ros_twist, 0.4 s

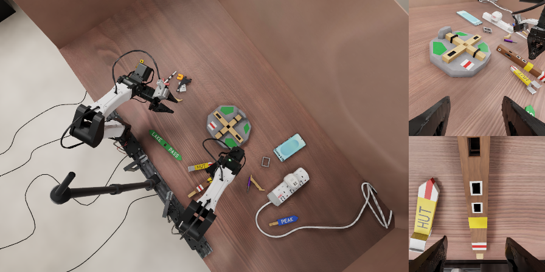R 225 -145 72, -26 2 -97, -5 -100 0, 52. L 255 199 154, 48 -80 -37, -77 -58 26, 50. Camera 181 -132 1406, 8 12 -99, 81 -58 0

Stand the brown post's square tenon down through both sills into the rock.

right_twist: {linear: {x: -0.003, y: -0.004, z: -0.011}, angular: {x: 0.01, y: -0.02, z: 0.04}}
right_gripper: {position: 0.052}
left_twist: {linear: {x: 0.000, y: 0.000, z: 0.000}, angular: {x: 0.00, y: 0.00, z: 0.00}}
left_gripper: {position: 0.050}
